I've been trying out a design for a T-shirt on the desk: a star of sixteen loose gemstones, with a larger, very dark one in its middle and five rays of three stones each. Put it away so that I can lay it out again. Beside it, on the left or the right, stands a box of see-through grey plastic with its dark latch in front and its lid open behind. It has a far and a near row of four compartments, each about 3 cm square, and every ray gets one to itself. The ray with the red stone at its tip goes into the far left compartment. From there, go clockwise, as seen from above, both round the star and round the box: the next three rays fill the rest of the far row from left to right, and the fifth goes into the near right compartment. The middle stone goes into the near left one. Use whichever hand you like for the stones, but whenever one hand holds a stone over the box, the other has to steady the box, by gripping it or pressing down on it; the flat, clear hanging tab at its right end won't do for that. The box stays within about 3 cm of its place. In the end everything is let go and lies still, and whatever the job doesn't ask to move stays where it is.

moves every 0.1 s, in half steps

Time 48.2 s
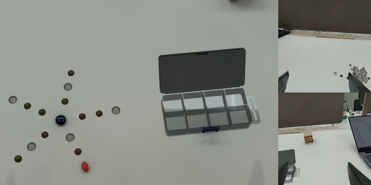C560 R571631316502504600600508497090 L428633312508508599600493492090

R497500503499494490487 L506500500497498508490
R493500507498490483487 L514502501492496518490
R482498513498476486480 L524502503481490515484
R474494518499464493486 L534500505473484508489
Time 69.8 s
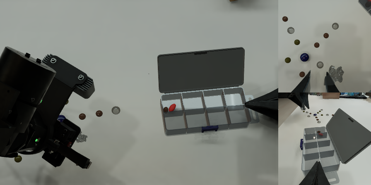C560 R542665341402520508508500600000 L470662328527589538581501442023

R505526493496498487500 L500506497
R505526493496498487500 L500506497
R506526492496498487500 L500504497
R506526492496498487500
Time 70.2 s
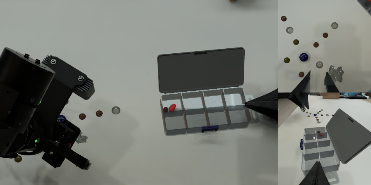C560 R542665341402519508508500600000 L470662328527588538581500441023

R505526493498498486500
R505526493498498486500
R506526492495496486500
R506526492495496486500
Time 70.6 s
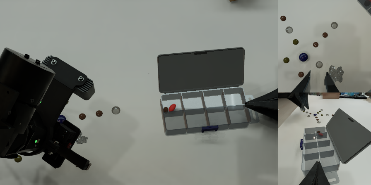C560 R542665341402520508508501600000 L470663327527589538581500441023

R506526492496498487500
R505526493496498487500
R505526493496498487500
R506526492496498487500
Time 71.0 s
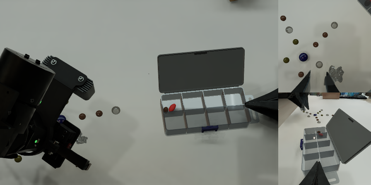C560 R542665341402519508508500600000 L470663327527589537581500441023

R505526490496498487500
R505526493498498486500 L503514506
R505526493497496484500 L507528510
R506526492495496486500 L507534510
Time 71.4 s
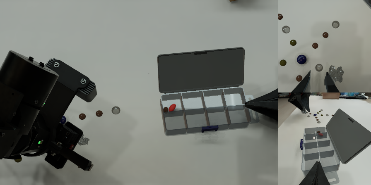C560 R542665341402520508508500600000 L471666328527589537581500441023

R506526492495496486500 L505530509
R506526492496498487500 L503522506
R505526493496498487500 L503516503
R505526493496498487500 L503506503
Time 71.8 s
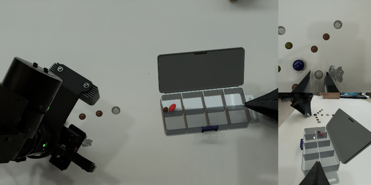C560 R542665341402520508508500600000 L472670330528588538581500441023

R506526492496498487500 L499506499
R506526492496498487500 L499506496497500503486
R503526492496498487500 L499506496497500503486
R505526493496498487500 L497506494497500503492
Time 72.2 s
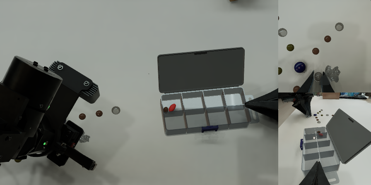C560 R542665341402519508508500600000 L471670330527588539581500442013

R506526492495498486500 L498506491
R506526492495496486500 L498506491
R506526492495496486500 L498506491
R506526492496498487500 L499494493
